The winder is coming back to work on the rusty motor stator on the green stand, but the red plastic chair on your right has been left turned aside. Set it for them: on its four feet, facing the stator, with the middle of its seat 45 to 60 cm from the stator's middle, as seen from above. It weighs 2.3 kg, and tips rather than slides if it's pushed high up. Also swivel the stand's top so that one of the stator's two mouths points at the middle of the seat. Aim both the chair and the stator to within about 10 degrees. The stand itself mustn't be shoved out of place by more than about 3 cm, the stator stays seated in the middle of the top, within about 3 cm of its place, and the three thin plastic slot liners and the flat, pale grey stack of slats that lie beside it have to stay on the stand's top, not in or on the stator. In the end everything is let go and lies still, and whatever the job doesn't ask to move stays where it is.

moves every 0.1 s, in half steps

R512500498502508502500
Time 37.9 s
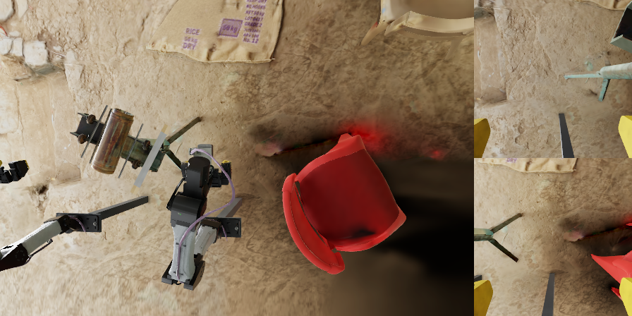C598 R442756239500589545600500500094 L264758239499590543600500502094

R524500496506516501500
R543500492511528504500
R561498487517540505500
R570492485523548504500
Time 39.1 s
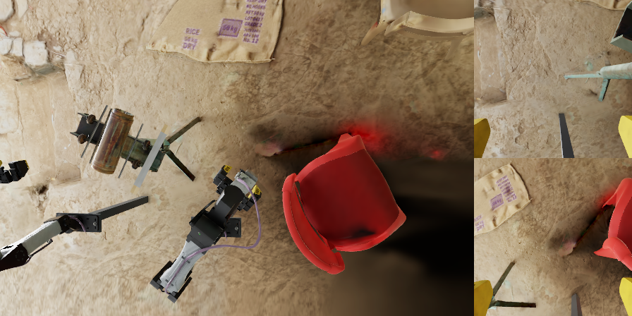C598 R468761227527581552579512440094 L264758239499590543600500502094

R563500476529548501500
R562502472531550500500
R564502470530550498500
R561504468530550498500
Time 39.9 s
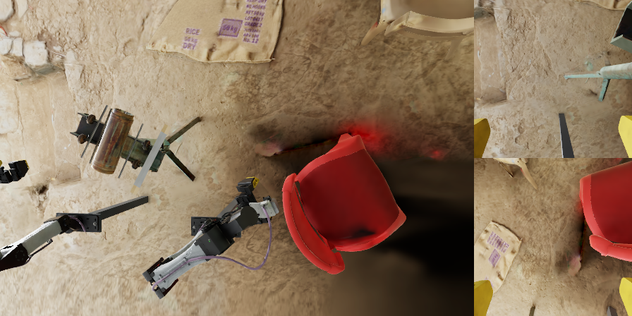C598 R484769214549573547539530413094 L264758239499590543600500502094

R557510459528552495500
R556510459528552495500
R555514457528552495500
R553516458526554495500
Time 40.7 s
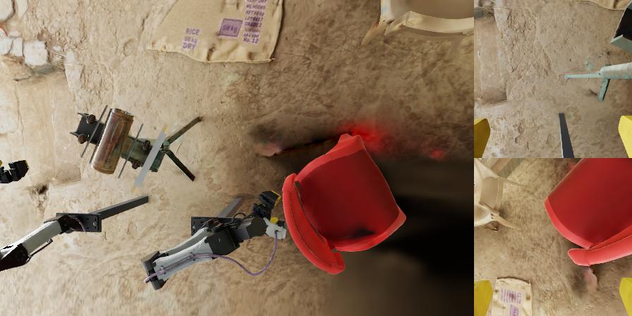C598 R496783200565570529489547412094 L264758239499590543600500502094

R544524453525556491500
R542528454525558491500
R540528454525558491500
R541530456525558491500
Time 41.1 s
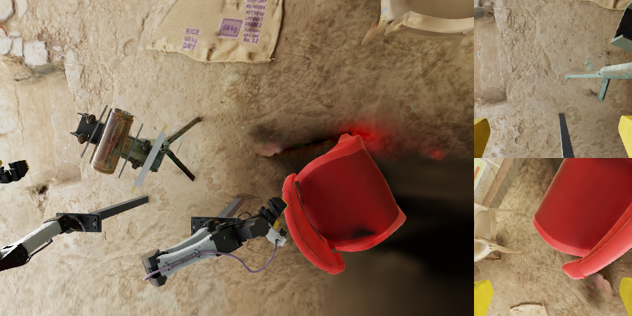C598 R500792193571569516464555425094 L264758239499590543600500502094

R536538455523558494500
R535542457523558494500
R531542460521560492500
R527522471517544491500
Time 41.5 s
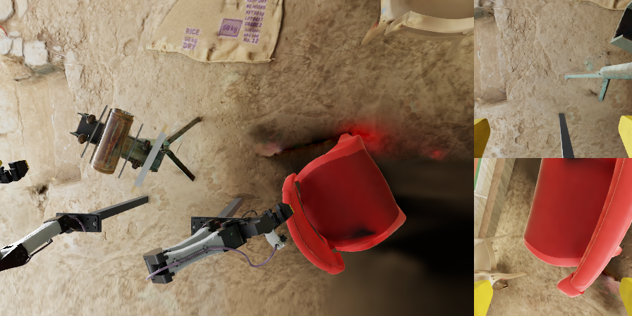C598 R502801188571571505446558439094 L264758239499590543600500502094

R524518473516542489500
R522514476514540489500
R518524476513538492500
R515516481509530492500
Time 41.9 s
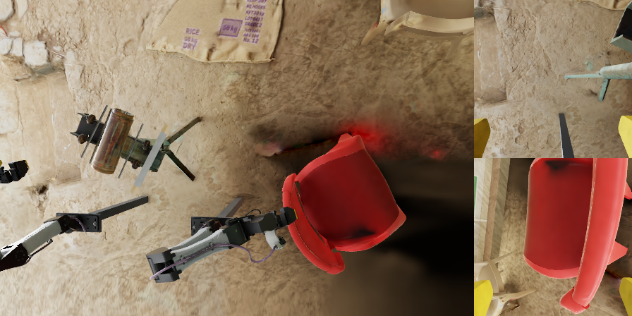C598 R504806185571571496436562454094 L264758239499590543600500502094

R513512483508526490500
R514508487506524491500
R510512490507522493500
R508512490505520495500
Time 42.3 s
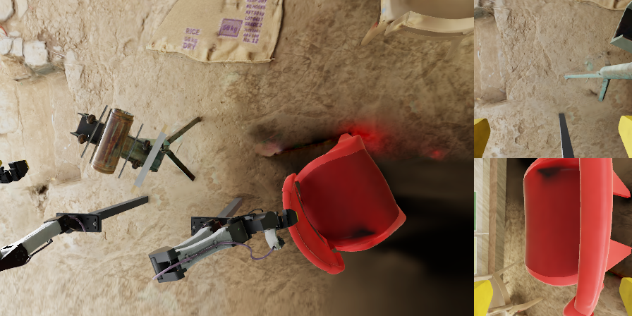C598 R505809183570571491431563464094 L264758239499590543600500502094

R506510489505518495500
R508510488505518493500
R506514491503518495500
R506510491501514496500
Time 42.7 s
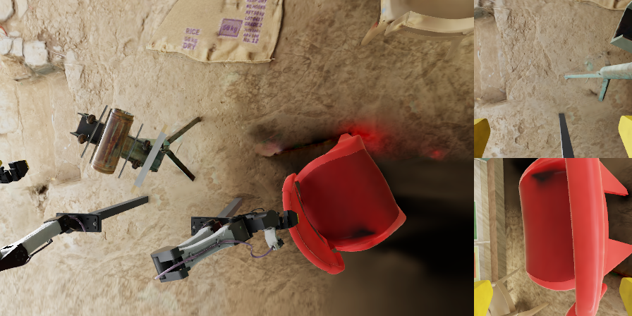C598 R505812182569571488429564471094 L264758239499590543600500502094

R505502493501510494500
R505494493499508494500
R505494493499506494500
R505494495497504494500
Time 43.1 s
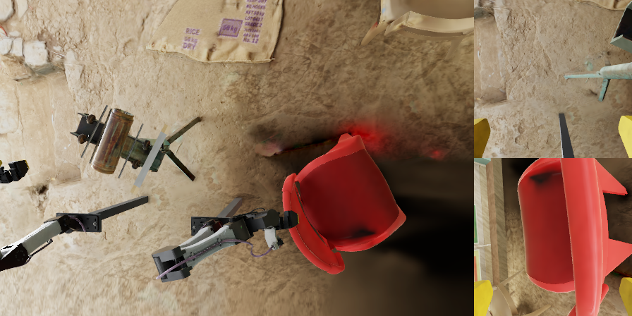C598 R505813182569571487428564473094 L264758239499590543600500502094

R505494495497504494500
R503496495497504494500
R502498498
hold
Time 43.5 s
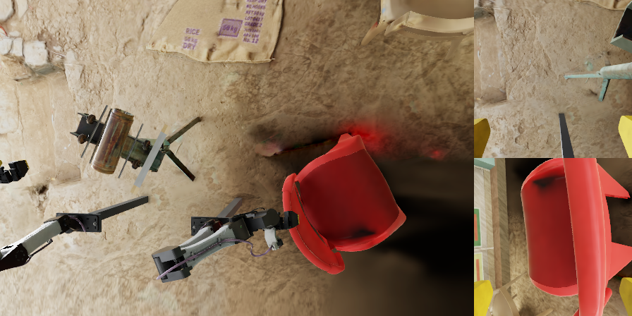C598 R506812181571569485430566473094 L264758239499590543600500502094

hold
hold
hold
hold
R502526489496500513500
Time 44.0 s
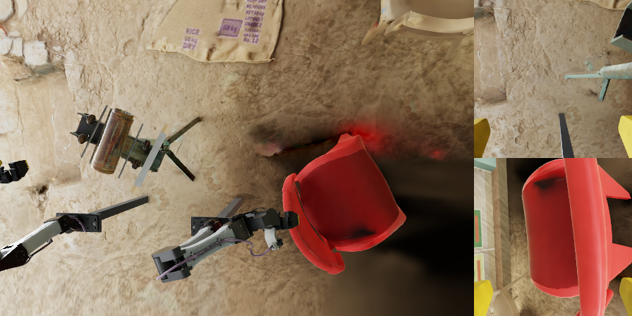C598 R506812181571569484430566473094 L264758239499590543600500502094

R505552481490500522500
R513574483486498533500
R523574494486498535500
R532554506491496528500
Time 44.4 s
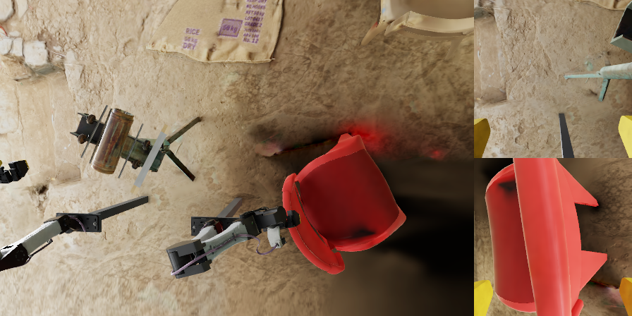C598 R506825178556580476418548469094 L264758239499590543600500502094

R539536511495496519500
R534530508497496515500
R530528507498496513500
R523524506498496513500
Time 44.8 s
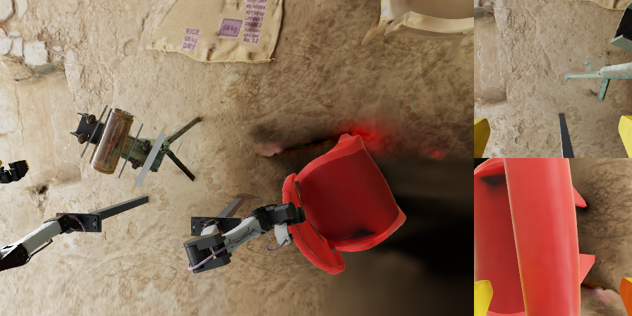C598 R509832179549583473414540467094 L264758239499590543600500502094

R521518506500498510500
R517510505501498506500
R515510503501498506500
R513512502501498508500
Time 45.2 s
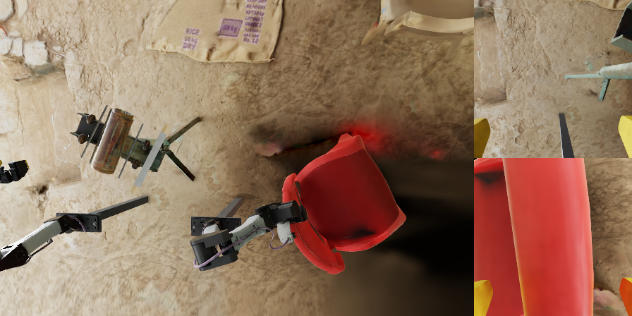C598 R511834179546584473413537467094 L264758239499590543600500502094

R515514503501498508500
R517514505501498508500
R515512505501498508500
R513508504501498506460
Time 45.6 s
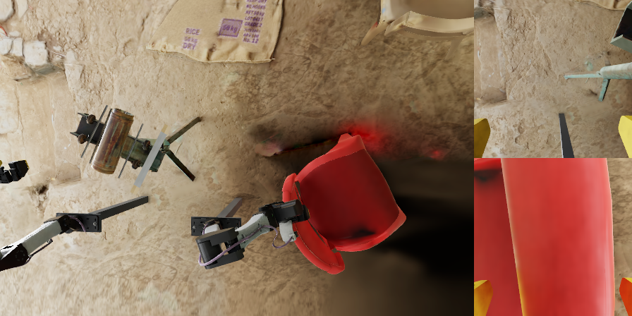C598 R513836180544585472412535466086 L264758239499590543600500502094

R509504502503498504460
R504502501503498504460
R504502501503498504460
R504502501503498506460
